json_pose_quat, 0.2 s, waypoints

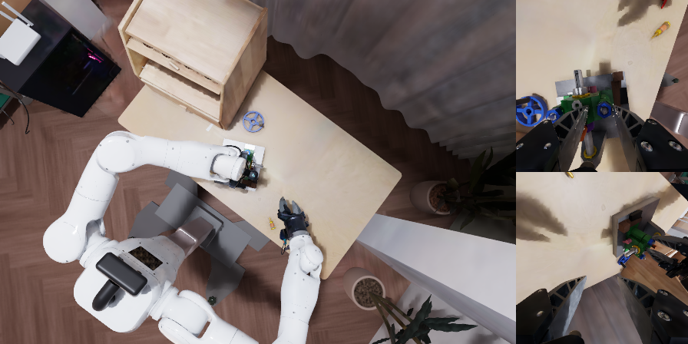R 451 -280 165, 51 53 -68, -18 84 52, 52. L 438 -60 132, 5 -13 -99, -96 -26 -1, 38. Camera 429 -148 1280, 4 3 -100, 58 -81 0
{"right": {"position": [0.451, -0.280, 0.165], "rotation": [0.279, -0.011, 0.917, 0.285], "gripper": 0.052}, "left": {"position": [0.438, -0.060, 0.132], "rotation": [0.039, 0.792, -0.606, 0.061], "gripper": 0.038}}

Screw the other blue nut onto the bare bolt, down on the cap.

{"right": {"gripper": 0.051}, "left": {"position": [0.435, -0.063, 0.132], "rotation": [0.037, 0.858, -0.509, 0.063], "gripper": 0.039}}
